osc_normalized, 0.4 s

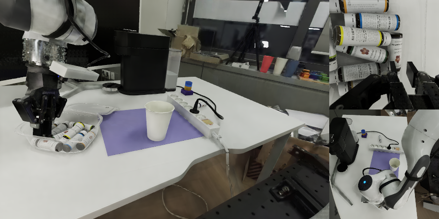R 501 328 51, -26 17 -95, -74 60 31, 23. Camera 44 253 321, 77 -48 -43, -48 -87 11

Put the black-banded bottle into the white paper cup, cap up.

[-0.007, 0.002, -0.055, 0.000, 0.000, 0.000, 0.49]
